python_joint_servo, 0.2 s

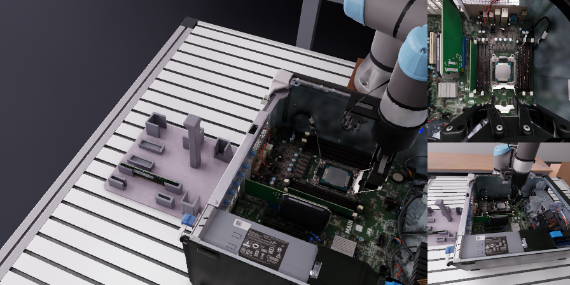R joints 73 -104 144 -130 -91 -107, 322 35 76, 0 -1 -100, -100 0 0, 44. Camera 950 -21 828, -58 -27 -77, -41 91 0
arm.servo_j([1.266, -1.819, 2.518, -2.275, -1.589, -1.875])
arm.gripper.move(0.044)

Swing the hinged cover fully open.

arm.servo_j([1.232, -1.820, 2.513, -2.270, -1.589, -1.910])
arm.gripper.move(0.037)
